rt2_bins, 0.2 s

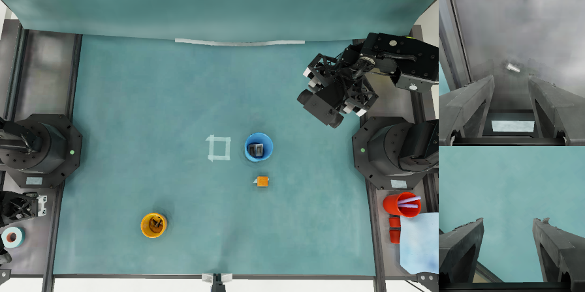R 107 -256 155, -2 -1 -100, 65 76 -2, 40. L -129 475 40, 19 -2 -98, 2 100 -1, 28. Camera -146 3 788, 21 -1 -98, 1 -100 1

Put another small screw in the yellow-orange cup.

0 128 128 128 128 128 128 100 129 128 128 128 128 129 142
